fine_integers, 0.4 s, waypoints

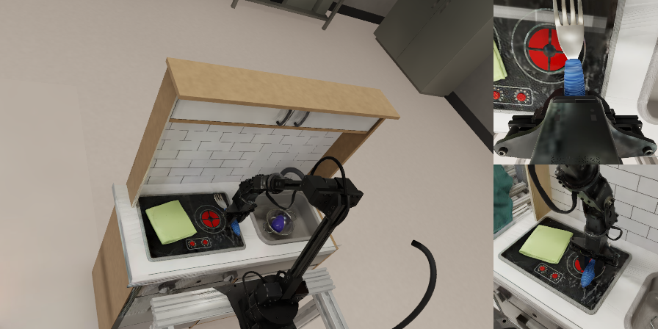R 253 -21 112, 0 0 -100, 11 -99 0, 23. Camera -204 498 916, 53 -52 -67, -32 -85 41
25340,-2095,11244,31336,1667,-66,2288

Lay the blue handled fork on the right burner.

26266,399,9273,31383,1926,-143,0
